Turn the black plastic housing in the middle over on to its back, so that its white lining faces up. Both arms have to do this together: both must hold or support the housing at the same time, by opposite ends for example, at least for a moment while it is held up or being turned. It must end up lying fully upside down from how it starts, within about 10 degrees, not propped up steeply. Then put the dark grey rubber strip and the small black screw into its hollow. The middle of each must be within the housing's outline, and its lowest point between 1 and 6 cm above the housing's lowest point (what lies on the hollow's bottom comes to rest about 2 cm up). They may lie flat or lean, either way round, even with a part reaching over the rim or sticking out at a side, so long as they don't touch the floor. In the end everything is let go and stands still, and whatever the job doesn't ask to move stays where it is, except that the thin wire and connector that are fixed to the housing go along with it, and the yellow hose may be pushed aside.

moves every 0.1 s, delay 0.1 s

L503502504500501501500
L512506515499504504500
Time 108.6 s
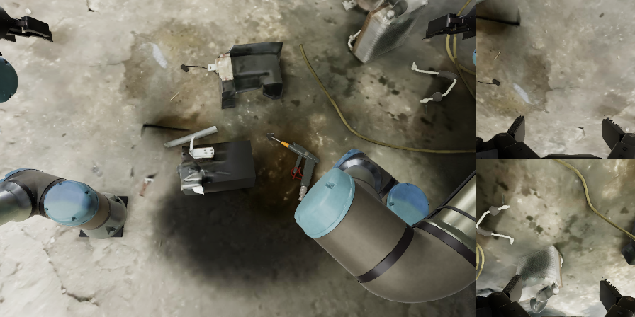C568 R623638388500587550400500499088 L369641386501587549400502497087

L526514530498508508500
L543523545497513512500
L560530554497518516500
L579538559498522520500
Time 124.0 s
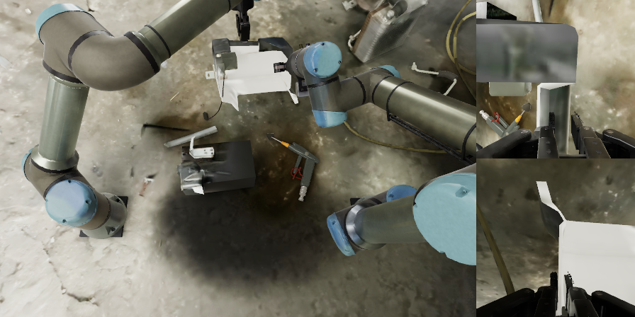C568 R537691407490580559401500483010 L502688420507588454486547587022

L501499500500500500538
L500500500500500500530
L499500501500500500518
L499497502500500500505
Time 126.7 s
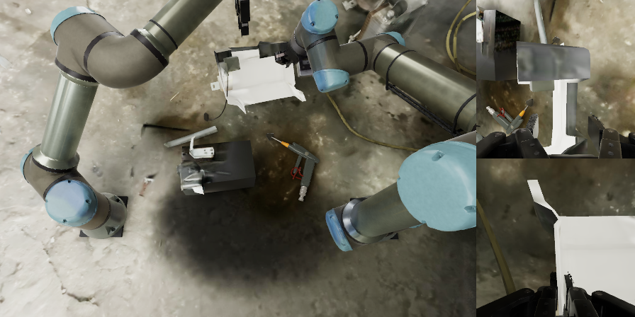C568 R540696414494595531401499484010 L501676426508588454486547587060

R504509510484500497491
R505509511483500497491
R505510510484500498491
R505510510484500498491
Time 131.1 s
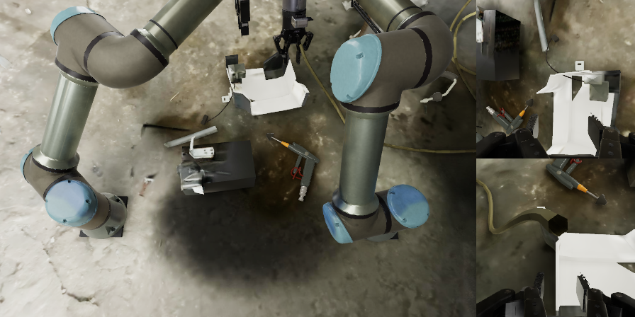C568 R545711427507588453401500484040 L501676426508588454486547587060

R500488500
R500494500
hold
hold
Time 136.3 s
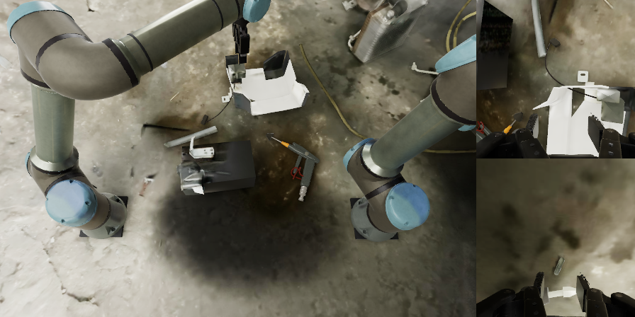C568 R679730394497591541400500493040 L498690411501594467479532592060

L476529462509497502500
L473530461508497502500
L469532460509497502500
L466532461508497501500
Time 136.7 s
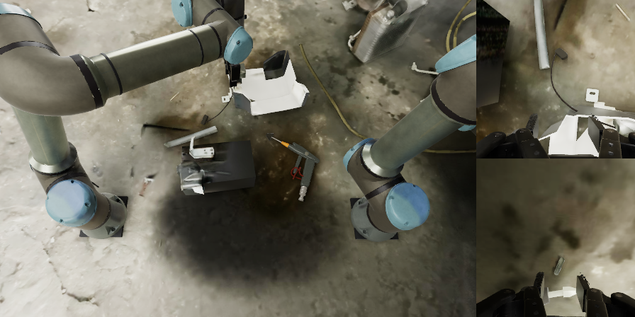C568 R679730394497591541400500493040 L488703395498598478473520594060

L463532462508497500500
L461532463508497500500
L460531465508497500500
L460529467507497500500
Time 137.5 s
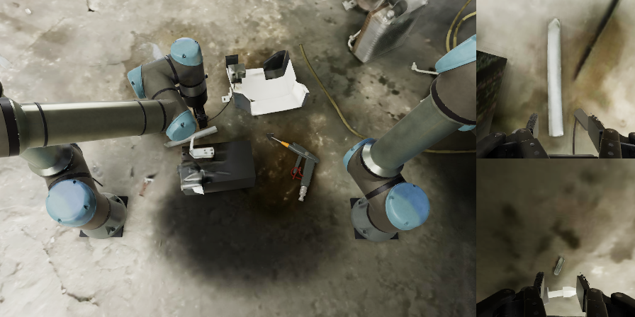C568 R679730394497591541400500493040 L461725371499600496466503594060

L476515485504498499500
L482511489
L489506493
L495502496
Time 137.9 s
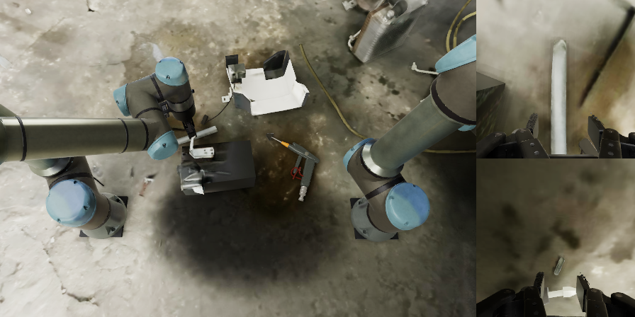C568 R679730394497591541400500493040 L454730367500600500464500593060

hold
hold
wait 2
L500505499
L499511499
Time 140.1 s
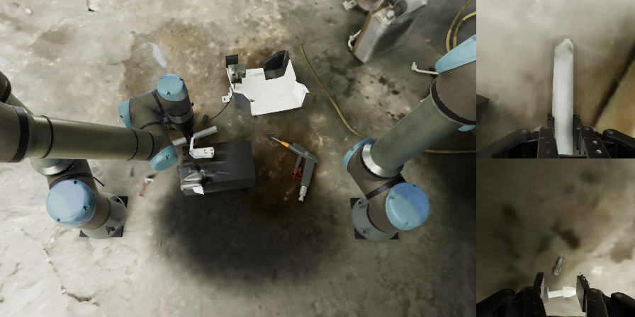C568 R679730393497591541400500493040 L452743365500600500464500593022

L501499501500500500478
hold
L500495500
L499491500
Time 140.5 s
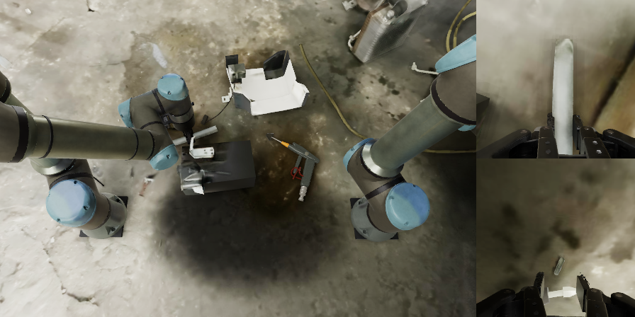C568 R679730393497591541400500493040 L452743366499600500464500593022

L500486500
L500485500
L500484500
L500484500
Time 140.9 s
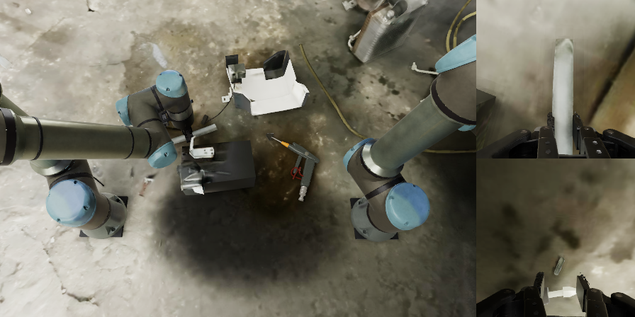C568 R679730393497591541400500493040 L452738365499600500464500593022

L501484500
L501485501
L500485500
L500485500
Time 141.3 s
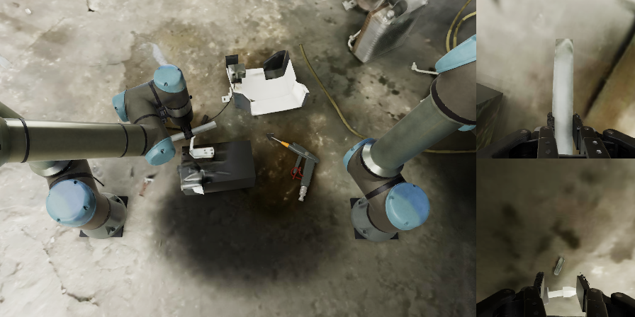C568 R679730393497591541400500493040 L452732366499600500464500593022

L500484500
L501484501
L500484500
L500484500
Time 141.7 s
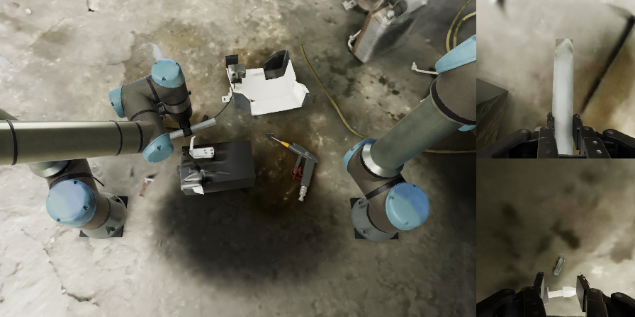C568 R679730393497591541400500493040 L452727366499600500464500593022

L500484500
L501484500
L500485500
L500485500
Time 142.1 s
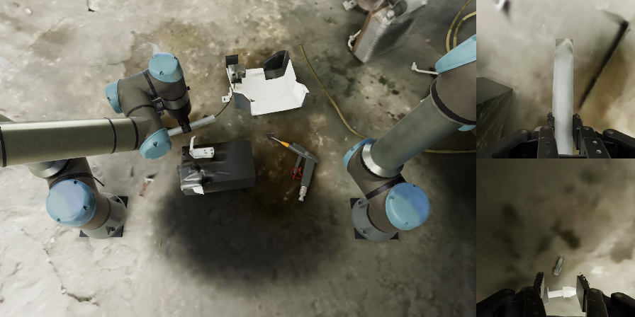C568 R679730393497591541400500493040 L452721365499600500464500593022

L500484500
L501484500
L501490500
L500496500
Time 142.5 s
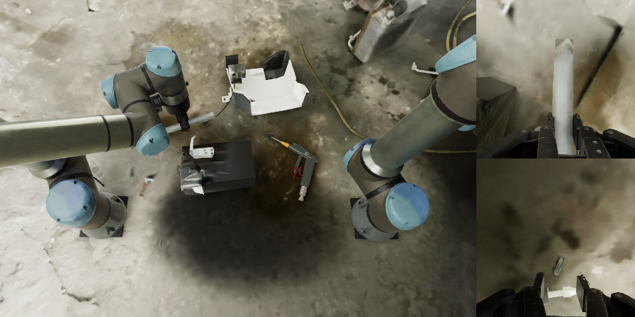C568 R679730393497591541400500493040 L452716366500600500464500593022

L500499500
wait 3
L504498502
L513494509500498499490
L527489518500497500490
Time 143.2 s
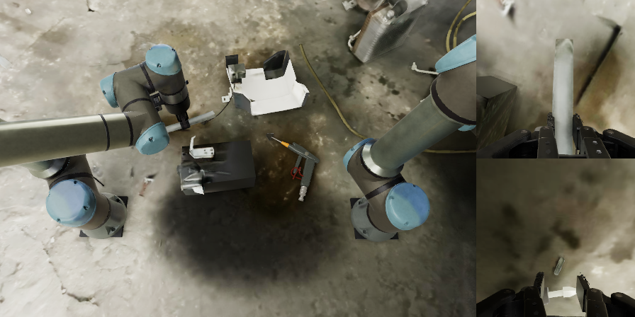C568 R679730393497591541400500493040 L454715366500600500464500593022

L541485527500495500490
L553483535500495500490
L561484542500493500490
L566487548500493500490
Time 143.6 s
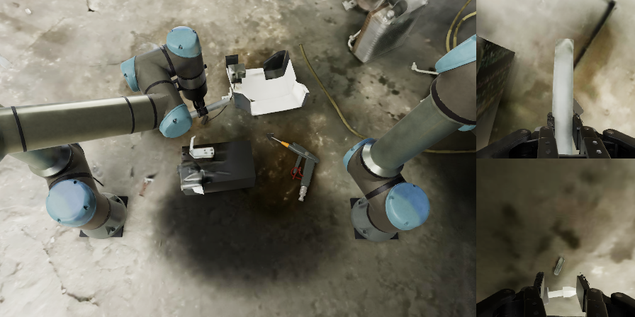C568 R679730393497591541400500493040 L471709379500600500458500591022

L569490551500492501490
L569495554500492500490
L567500554500492501490
L561506552500493500490
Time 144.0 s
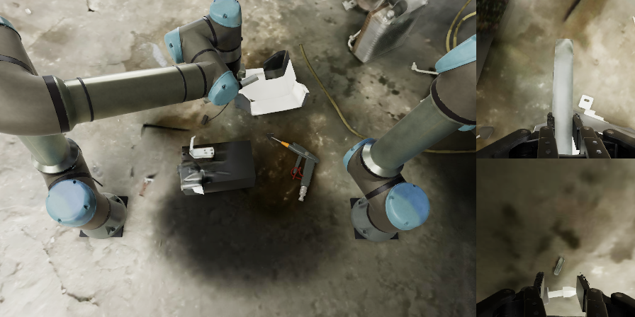C568 R679730393497591541400500493040 L496706398500600500449500586022

L555510548500493501490
L546512543500494500490
L537513536499494500490
L526512527499496500490
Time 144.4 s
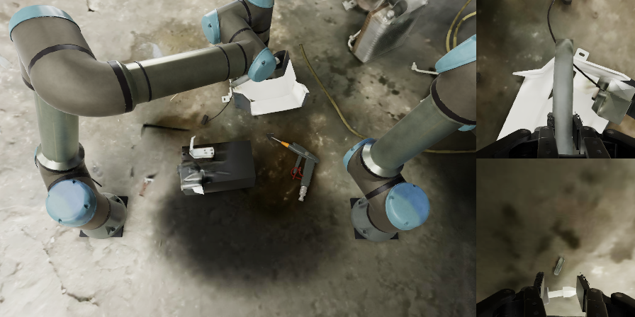C568 R679730393497591541400500493040 L513709414500600500443500582022

L516509517
L507505507
L501502502
hold
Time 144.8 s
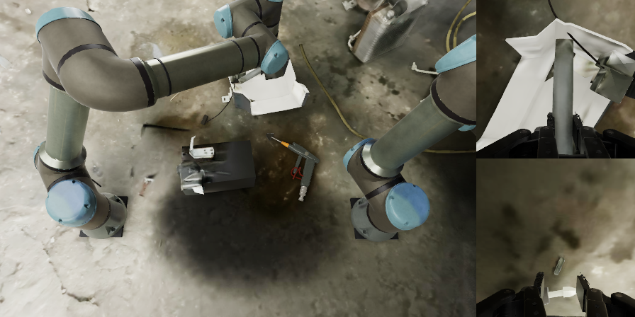C568 R679730393497591541400500493040 L518711419500600500441500581022

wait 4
R500505502
R500510504 L500500501
R500513506 L500506501
R500513506 L500512501
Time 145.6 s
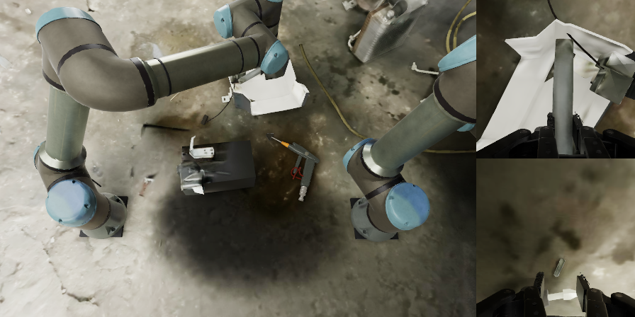C568 R679733395497591541400500493040 L517712419500600500441500581022

R500509504 L501511500
R500509504500500500494 L500511500
R500510504500500500494 L501511500
R500513506500500500492 L501516500
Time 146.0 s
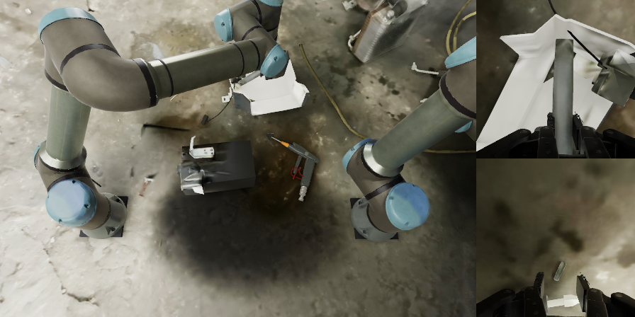C568 R679737396496591541400499492035 L517716419500600500441500581022

R500513506 L501516501
R500512506 L501516501
R500510505 L501515501
R500507503 L501516500
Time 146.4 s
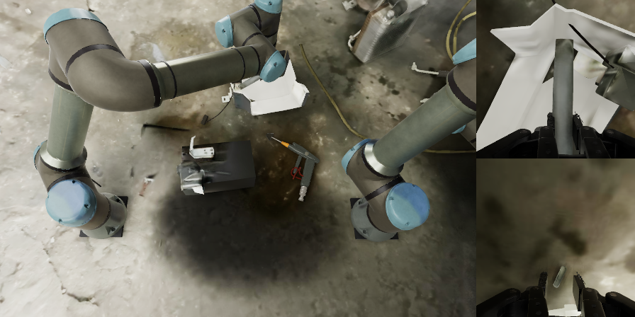C568 R678741398496591541400499492032 L518722419500600500441500581022

R501504503 L500516500
R501503502500500499468 L500516500
R501502501500500499468 L501516501
R501500501500500500469 L501516501
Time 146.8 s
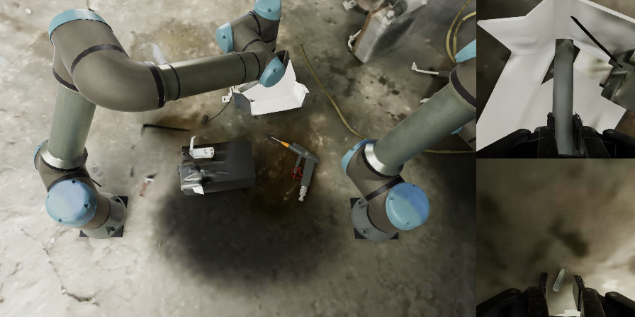C568 R679742399497591541400500492015 L518727419500600500441500581022

R500499500500500500486 L501516501
R500499500500500500494 L500516500
R501499500500500500494 L500516500
R501499500500500500494 L500514500
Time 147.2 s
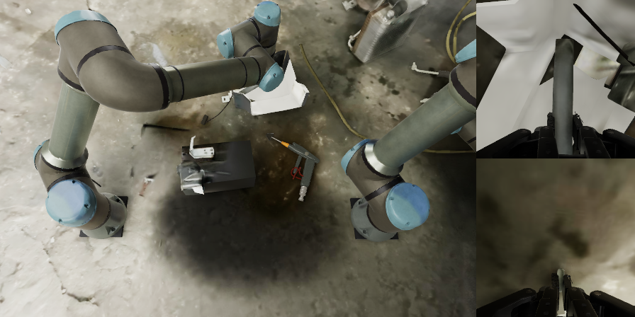C568 R678742399497591540400500492007 L518733419500600500441500581022

L501512501
R500494498 L501509501
R500490496 L501508501
R500486493 L500504500500499500520
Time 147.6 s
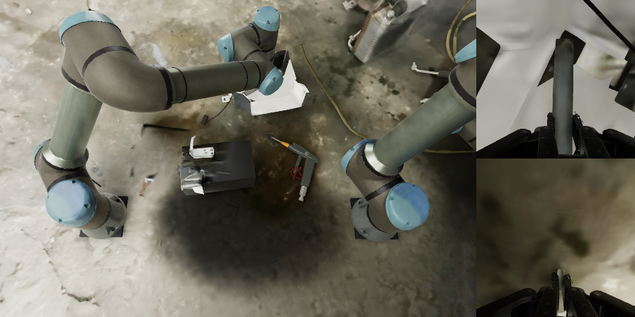C568 R679741398497591540400500492007 L518737420500600500441500581022

R500486493 L500503500500499500520
R500486493 L500501500500500500520
R500486494 L501500500500500500514
R500486493
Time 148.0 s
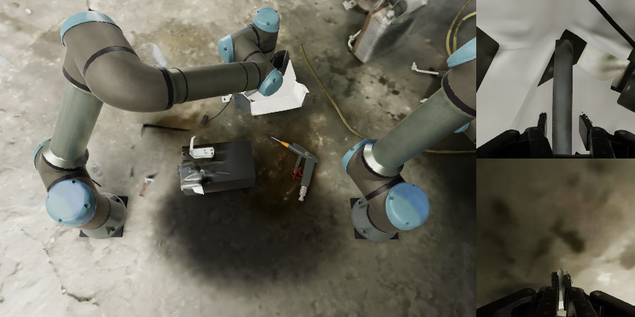C568 R679736396497591540400500492007 L518737419500600500441500581042

R500485493
R501485493 L501497500
R500485494 L500494500
R501485494 L500489500
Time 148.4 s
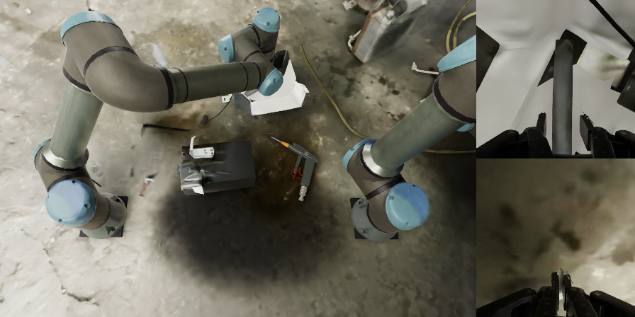C568 R679730393497591540400500492007 L518737419500600499440500580042

R501485494 L501484500
R501485494 L501481500
R501484494 L501481500
R501484494 L501481500
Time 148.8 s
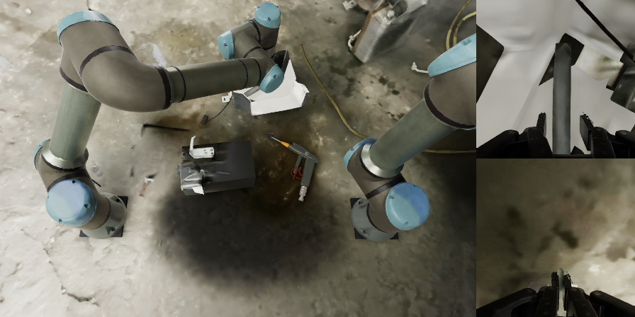C568 R679725391497591540400500492007 L518732419499600499440500580042

R501485493 L501481501
R500485494 L501481500
R501485494 L501481500
R501484494 L500481500
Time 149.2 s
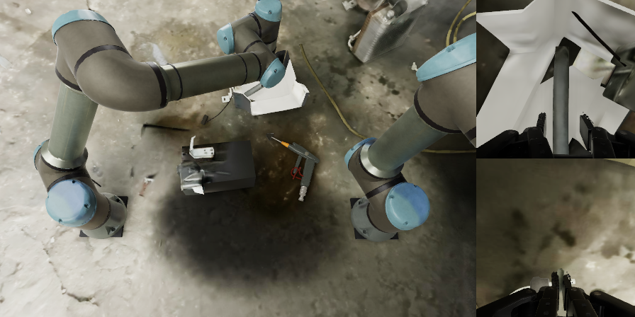C568 R679720389497591540400500492007 L518726419499600499440500580042

R501485493 L500481500
R500485493 L500481500
R501485494 L501481500
R501490496 L501487500
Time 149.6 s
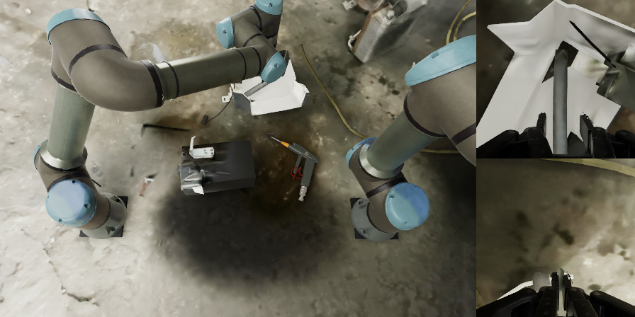C568 R679715387497591540400500492007 L518721419499600499440500580042

R501495499 L501493500
L501497500
L501497500
L500498500
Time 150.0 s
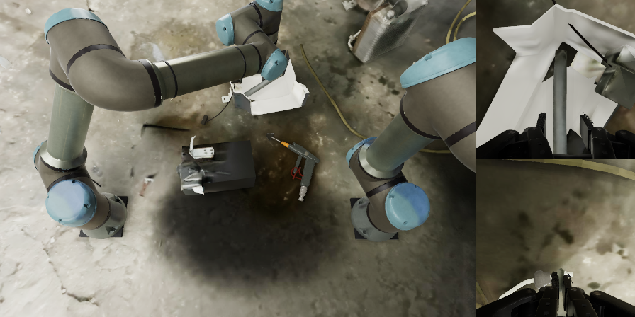C568 R680713386497591540400500492007 L518719420500600499440500580042

hold
L490491502
L464471506
L425444509
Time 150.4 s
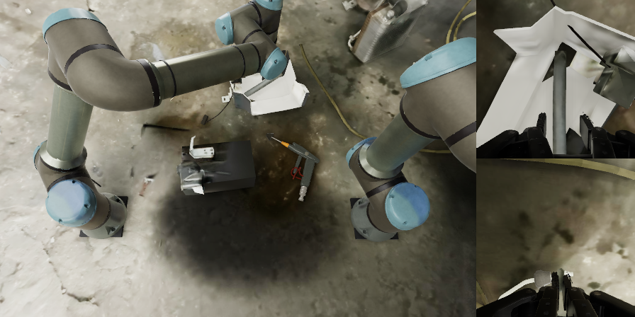C568 R680713386497591540400500492007 L514715420500600499440500580042

L390424507
L370418498
L412447495
L413454486
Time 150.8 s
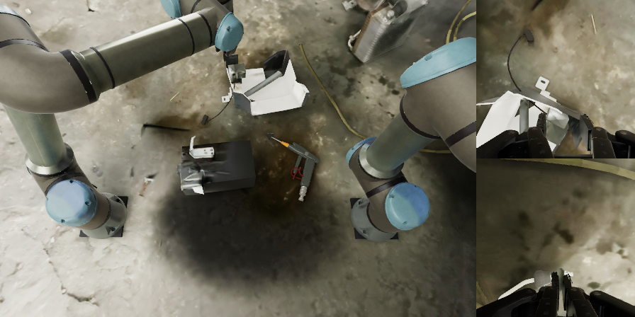C568 R680713386497591540400500492007 L479691420500600500440500580042

L412460479
L394454472
L432472479
L469489490
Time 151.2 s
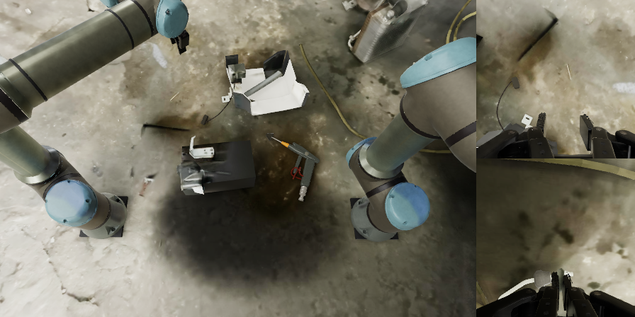C568 R680713386497591540400500492007 L445675411500600500440500580042

L492498497
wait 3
R498500502
R491499508499500501494
R482497517498500501494
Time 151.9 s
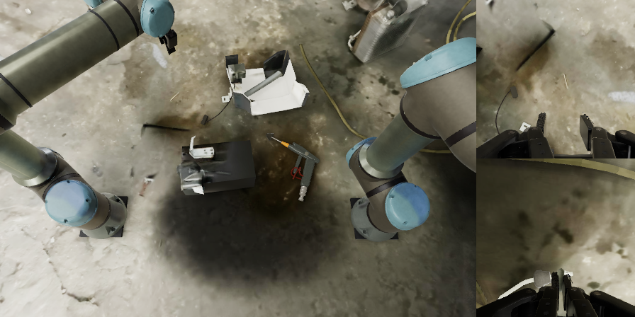C568 R679713387497591540400500492007 L443675410500600500440500580042

R471495526496499501494
R460493533495499501494
R449491538495500500494
R439489541495500500494
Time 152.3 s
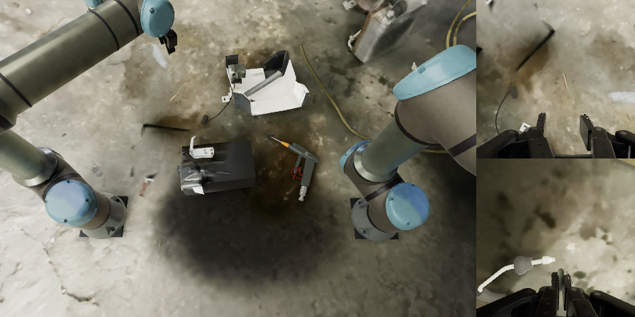C568 R668711396495593536400498492007 L443675410500600500440500580042

R429487543496500499494
R421484543496500499494
R411483539497501498494
R405480534498502498494
